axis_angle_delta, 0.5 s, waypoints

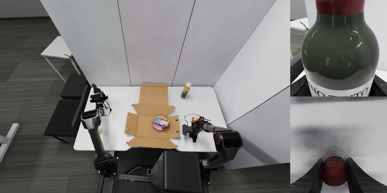R 222 -285 16, 0 1 -100, 99 -11 0, 28. L 538 479 101, 93 31 -20, 31 -95 0, 60. Camera -83 47 1022, 55 3 -84, 3 -100 -1

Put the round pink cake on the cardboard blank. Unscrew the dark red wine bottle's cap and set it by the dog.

right position: 0.0 0.0 0.0; gripper: 4.2
left position: -0.4 -0.2 -1.4; rotation: -0.11 0.98 -0.13 2.3; gripper: 10.0
